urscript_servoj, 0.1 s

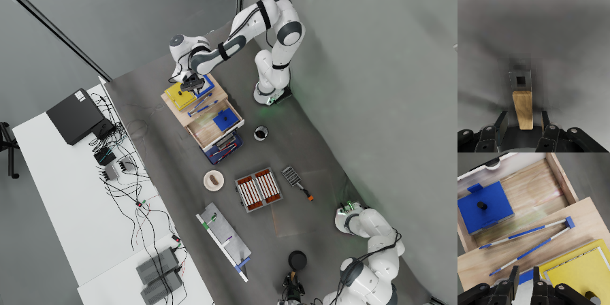R joints 3 -16 -22 -126 8 108 -92, 450 -632 328, 4 23 -97, 96 -29 -3, 18. L joints 4 40 14 -100 -20 105 -6, 487 627 17, -46 -33 -82, 59 -81 -1, 42. Camera 563 -58 1479, -8 -15 -99, -86 50 0
servoj([0.0464, -0.2831, -0.3878, -2.2048, 0.1359, 1.8877, -1.5995]) # right
rq_move(199) # right
servoj([0.0765, 0.6982, 0.2472, -1.7453, -0.3414, 1.8256, -0.1061]) # left
rq_move(128) # left

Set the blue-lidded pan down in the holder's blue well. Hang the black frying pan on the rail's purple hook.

servoj([0.0299, -0.4020, -0.2922, -2.3579, 0.0665, 1.9808, -1.3309]) # right
servoj([0.0780, 0.7090, 0.2457, -1.7334, -0.3420, 1.8268, -0.1056]) # left
rq_move(127) # left
